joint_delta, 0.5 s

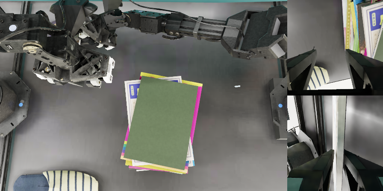R joints -21 49 -29 46 22 36, 189 219 96, 1 83 -56, -2 -56 -83, 8. L joints 2 -12 14 -2 78 -81, 6 133 255, -2 -17 -98, -10 -98 17, 36. Camera -169 0 809, 25 2 -97, 2 -100 -2

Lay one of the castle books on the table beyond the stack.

R495541443555504440492 L500500500500500500499
